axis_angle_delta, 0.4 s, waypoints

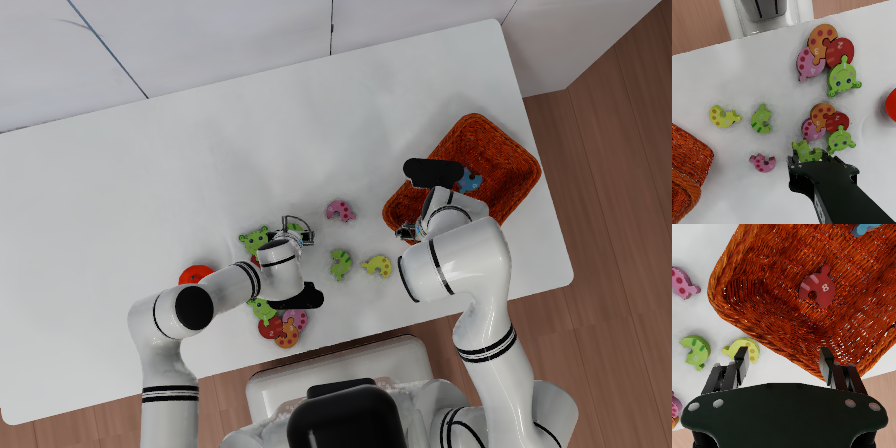R 307 -217 138, 1 0 -100, -31 -95 0, 62. L 378 22 45, 25 -6 -97, 22 97 0, 50. Camera 198 -24 1417, 13 -3 -99, -22 -97 0

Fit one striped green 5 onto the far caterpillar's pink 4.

right position: 0.0 0.0 0.0; rotation: -0.25 -0.82 -0.51 0.1; gripper: 6.3
left position: -0.4 -0.2 -1.1; rotation: 0.26 0.63 0.73 0.6; gripper: 3.8
